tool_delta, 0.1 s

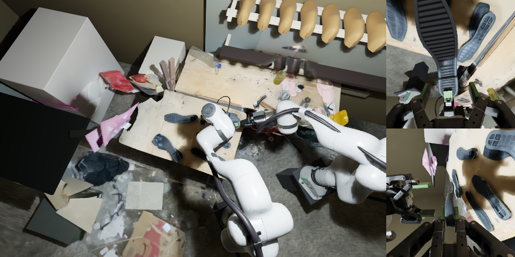R 266 1118 275, -93 35 -9, 35 94 2, 15. L 197 1090 274, 38 92 5, -9 -1 100, 76. Camera 1349, 0 98 22, 100 0 0

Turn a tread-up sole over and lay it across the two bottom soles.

R499496499500500501485 L510493477503505501501
